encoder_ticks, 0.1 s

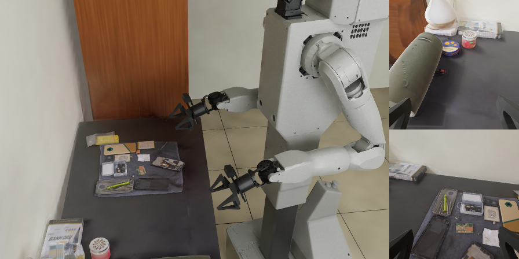R joints 30 -4 -3 127 -4 -26 1, 455 -243 274, 95 2 -33, 2 -100 1, 89. L joints -32 4 3 -126 4 26 1, 439 246 245, 92 -1 -38, -2 -100 -1, 89. Torso joints -167. Base. Camera 852 1279 1306, -25 -79 -56, -95 31 0
2387,1998,2019,3488,2001,1754,2058,89,1685,2093,2079,619,2088,2345,2060,89,-167,0,0,2048

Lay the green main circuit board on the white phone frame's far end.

2387,1998,2019,3488,2001,1754,2058,89,1685,2093,2079,619,2088,2345,2060,89,-167,10,4,2053
